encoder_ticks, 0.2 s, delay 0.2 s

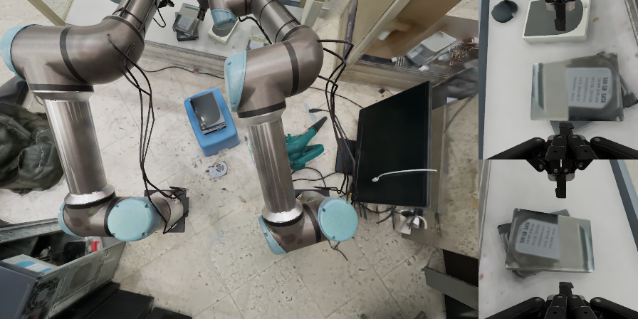R joints 106 -27 50 -138 -80 124, 860 153 105, 37 29 -88, 91 -31 28, 0. L joints 88 -28 47 -123 -109 -73, 907 298 105, 22 -34 -92, -89 31 -33, 1. Camera 78 -10 838, 16 0 -99, 0 -100 0
3253,1735,2615,473,1143,3459,0,3053,1728,2580,649,804,1221,1

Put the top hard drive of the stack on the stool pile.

3255,1759,2578,491,1155,3465,0,3060,1740,2571,641,804,1228,0
